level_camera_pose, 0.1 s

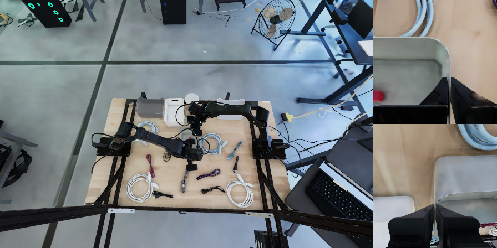R 26 953 422, -45 89 -11, 6 -9 -99, 1. L 51 948 233, 45 89 11, 6 9 -99, 2. Camera 1027, -1 90 43, 100 1 0
R506738356455589489506491401001 L513737308545589511506509401002

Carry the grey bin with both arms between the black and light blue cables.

R506739356454588489506491401000 L513738308545589510505509401000
